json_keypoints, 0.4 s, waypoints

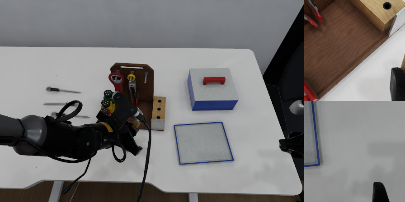R 206 -353 157, 33 0 -94, -1 -100 0, 36. L 264 51 114, 50 -37 -78, -67 -74 -8, 15. Camera 9 -10 634, 56 1 -83, 2 -100 0
{"right": {"points": [165.6, -352.3, 270.5, 206.0, -324.7, 157.4, 205.3, -380.4, 157.3]}, "left": {"points": [203.8, 95.3, 207.9, 251.9, 37.8, 112.6, 275.6, 63.7, 115.4]}}

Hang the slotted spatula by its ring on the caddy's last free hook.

{"right": {"points": [165.5, -352.3, 270.3, 205.8, -324.0, 157.3, 205.1, -380.9, 157.1]}, "left": {"points": [246.9, 49.3, 211.8, 341.2, 14.8, 145.4, 346.1, 34.2, 145.3]}}
